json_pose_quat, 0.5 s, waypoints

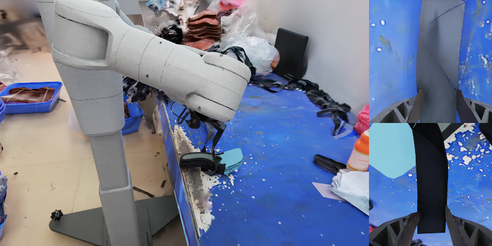R 386 -10 149, 60 12 -79, -44 87 -20, 31. L 415 223 36, -1 -14 -99, -100 7 0, 33. Camera 75 -765 683, 19 82 -54, 97 -23 0
{"right": {"position": [0.386, -0.010, 0.149], "rotation": [0.323, -0.249, 0.913, -0.023], "gripper": 0.031}, "left": {"position": [0.415, 0.223, 0.036], "rotation": [0.054, 0.681, -0.729, 0.049], "gripper": 0.033}}

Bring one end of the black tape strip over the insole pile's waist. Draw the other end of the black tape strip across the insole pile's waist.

{"right": {"position": [0.386, 0.021, 0.097], "rotation": [0.160, -0.392, 0.902, -0.088], "gripper": 0.000}, "left": {"gripper": 0.000}}
